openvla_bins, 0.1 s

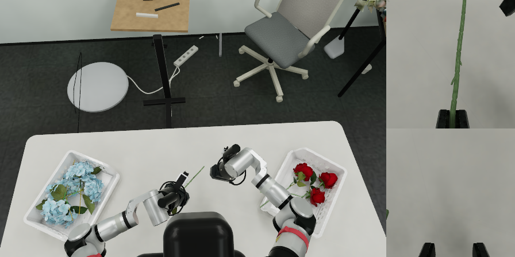R 117 221 1274, -28 38 88, 95 22 21, 36. L -54 282 1234, 37 -1 93, 82 48 -31, 4. Camera 1417, 0 -46 -89

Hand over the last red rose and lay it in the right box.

119 125 124 122 128 145 103 128 128 128 128 128 128 0
